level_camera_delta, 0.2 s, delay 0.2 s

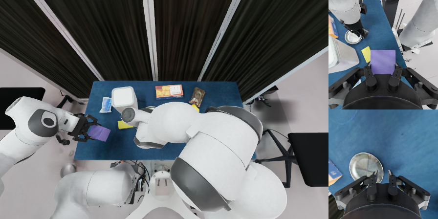R -122 842 228, 10 98 16, -52 19 -84, 31. L -368 687 132, 41 91 -10, -30 2 -95, 60. Camera 875, 1 93 36, 100 -1 0

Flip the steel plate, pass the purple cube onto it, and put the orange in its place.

R498508501501500500492 L500500500500500500485
